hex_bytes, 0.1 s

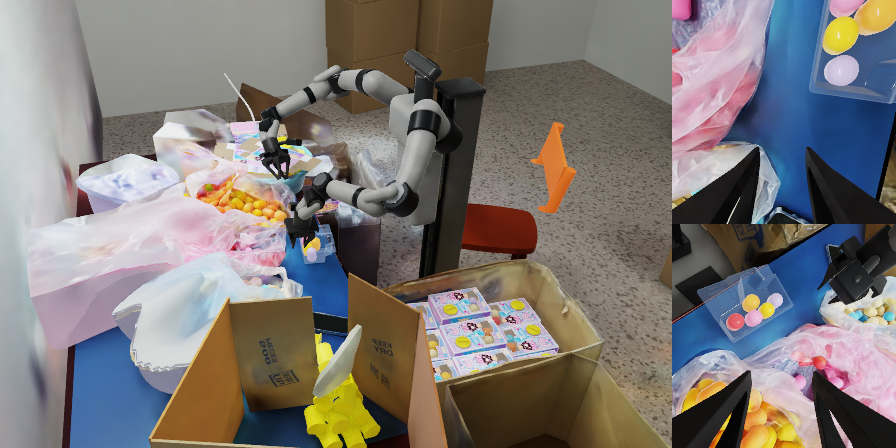R -187 1047 1822, 33 73 -60, -42 -46 -79, 47. L -122 1171 1592, -14 98 11, 95 11 28, 36. Camera 1296, 0 56 83, 100 0 0

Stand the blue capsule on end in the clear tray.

8008008008008008007887B77C57ED7FA82C7F39AB
